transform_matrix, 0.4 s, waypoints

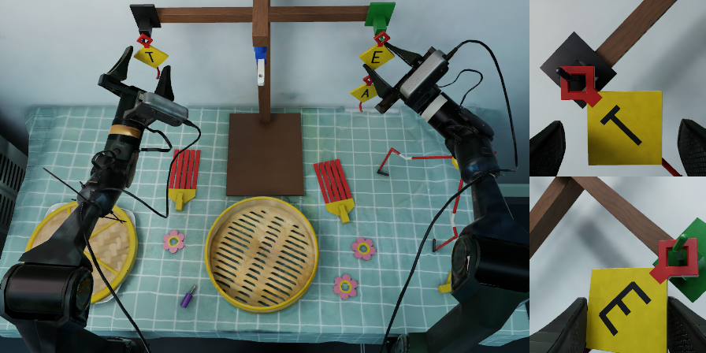R 518 -222 353, 76 65 9, 44 -60 66, 47. L 513 222 353, 95 -21 23, 2 -70 -71, 72. Camera 0 -10 949, 41 1 -91, 0 -100 -1
right matrix: -0.483 0.442 0.756 0.518 0.463 -0.604 0.649 -0.222 0.743 0.663 0.087 0.353; gripper: 0.047
left matrix: -0.306 0.016 0.952 0.513 -0.682 -0.701 -0.208 0.222 0.664 -0.713 0.226 0.353; gripper: 0.072

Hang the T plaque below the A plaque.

right gripper: 0.036
left matrix: -0.297 0.011 0.955 0.524 -0.683 -0.701 -0.204 0.220 0.668 -0.713 0.215 0.354
